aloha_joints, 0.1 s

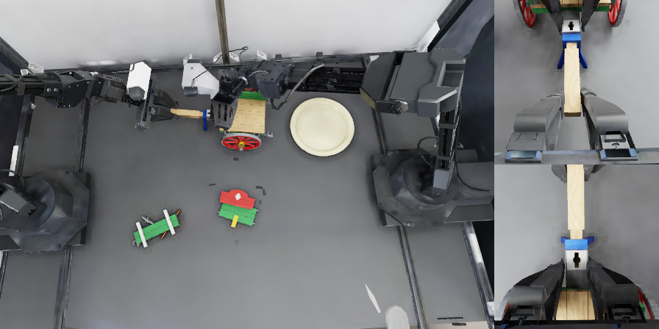R joints -27 29 -2 15 38 -31, 223 40 70, 5 45 -89, 99 -11 0, 22. L joints 56 12 42 -86 45 133, 233 136 69, -8 -80 -60, -99 11 -1, 15. Camera -162 -30 810, 31 -1 -95, -6 -100 -1
[0.973, 0.218, 0.724, -1.493, 0.792, 2.330, 0.25, -0.471, 0.509, -0.030, 0.256, 0.668, -0.535, 0.35]

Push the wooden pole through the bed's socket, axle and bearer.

[0.954, 0.224, 0.705, -1.508, 0.783, 2.311, 0.00, -0.471, 0.509, -0.023, 0.258, 0.665, -0.538, 0.00]
